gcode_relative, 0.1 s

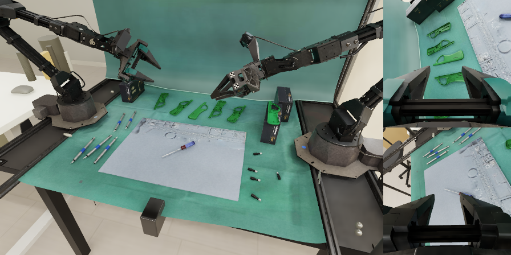R -43 -103 204, -11 87 -48, 86 -16 -49, 40. L 74 150 203, 20 -82 -53, -77 20 -60, 50. Camera -630 -188 493, 79 22 -57, 27 -96 -1

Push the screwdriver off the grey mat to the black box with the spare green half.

T1 G91 G1 X-5.7 Y10.0 Z-10.3 A-6.3 B5.3 C-4.9 S40.0
T2 G91 G1 X11.3 Y-5.1 Z-10.4 A7.6 B-4.2 C-4.8 S50.6
